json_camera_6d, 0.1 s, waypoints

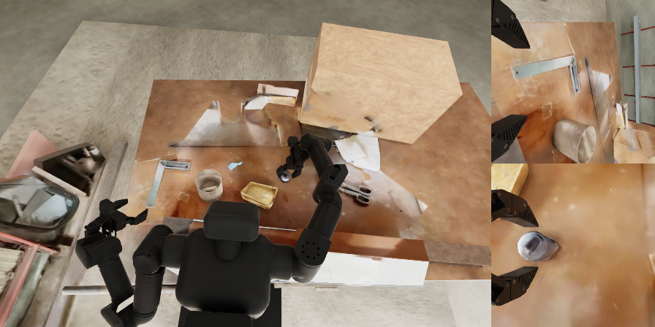R 224 70 1432, -18 51 84, 98 4 18, 73. L -497 192 1210, 33 -32 89, 91 36 -21, 108. Camera 1297, 2 -51 -86
{"right": {"position": [0.224, 0.070, 1.432], "rotation": [-0.062, -0.860, 0.506, 0.982, 0.038, 0.184], "gripper": 0.073}, "left": {"position": [-0.497, 0.192, 1.210], "rotation": [0.257, -0.876, -0.409, 0.907, 0.365, -0.212], "gripper": 0.108}}

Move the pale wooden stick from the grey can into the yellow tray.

{"right": {"position": [0.246, 0.048, 1.376], "rotation": [-0.063, -0.864, 0.500, 0.981, 0.038, 0.189], "gripper": 0.074}, "left": {"position": [-0.497, 0.192, 1.210], "rotation": [0.257, -0.876, -0.409, 0.907, 0.365, -0.212], "gripper": 0.108}}
